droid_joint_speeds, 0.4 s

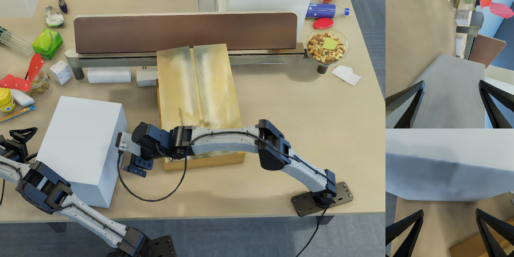R joints 66 137 124 -31 8 -6, 285 263 135, 43 59 -68, 88 -43 18, 97. L joints 47 149 136 -89 67 5, 431 549 119, 62 -69 -38, 36 -18 91, 98. Camera -350 255 1276, 50 -16 -85, -30 -95 0

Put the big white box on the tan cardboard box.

[0.00, 0.00, 0.00, 0.01, 0.00, 0.00, 0.00, 0.00, 0.01, 0.04, -0.03, 0.00, 0.01, 0.00]
